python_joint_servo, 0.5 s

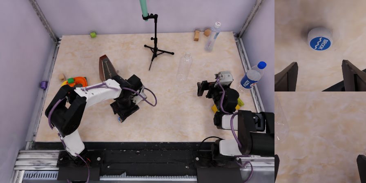R joints -6 79 9 61 -13 0, 346 -303 105, 98 13 -16, 12 -99 -4, 87. L joints -43 101 65 -55 0 9, 199 130 46, -2 1 -100, -79 -61 1, 49. Camera -168 4 952, 48 4 -87, 1 -100 -4
right.servo_j([-0.104, 1.379, 0.166, 1.058, -0.225, -0.003])
right.gripper.move(0.087)
left.servo_j([-0.744, 1.764, 1.128, -0.956, 0.003, 0.163])
left.gripper.move(0.049)

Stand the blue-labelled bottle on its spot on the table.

right.servo_j([-0.461, 1.226, 0.140, 0.781, -0.507, -0.108])
right.gripper.move(0.088)
left.servo_j([-0.744, 1.754, 1.136, -0.974, -0.001, 0.159])
